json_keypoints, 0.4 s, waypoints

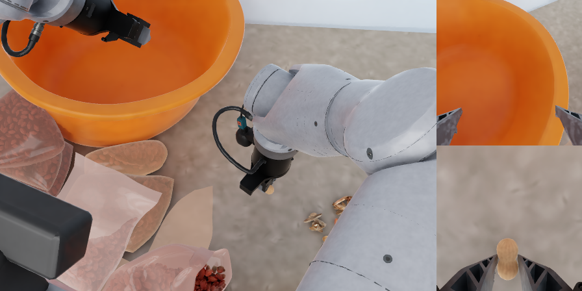R 446 -65 49, 1 2 -100, 96 -28 0, 17. L 459 196 319, 58 -8 -81, -14 -99 0, 83. Camera 1 -166 856, 51 23 -83, 41 -91 0
{"right": {"points": [445.2, -67.1, 169.4, 428.6, -59.9, 49.4, 464.0, -70.1, 49.5]}, "left": {"points": [389.9, 205.7, 417.2, 451.9, 145.5, 319.5, 466.0, 247.1, 319.5]}}

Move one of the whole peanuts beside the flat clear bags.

{"right": {"points": [439.6, -51.1, 168.9, 423.9, -48.5, 48.9, 454.9, -54.1, 48.9]}}
